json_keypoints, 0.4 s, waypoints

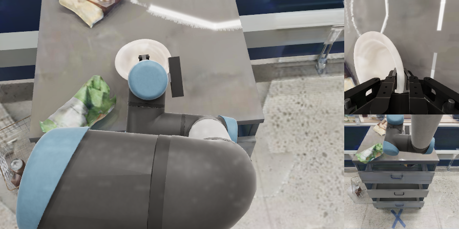R 735 3 57, 57 0 -82, -82 -1 -57, 11. Camera 118 16 929, 50 -7 -86, -13 -99 0
{"arm": {"points": [666.7, 2.7, 156.1, 747.5, 3.1, 66.0, 722.2, 2.9, 48.6]}}

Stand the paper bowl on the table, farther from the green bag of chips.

{"arm": {"points": [667.1, -3.5, 179.6, 748.7, -3.1, 90.2, 723.4, -3.3, 72.5]}}
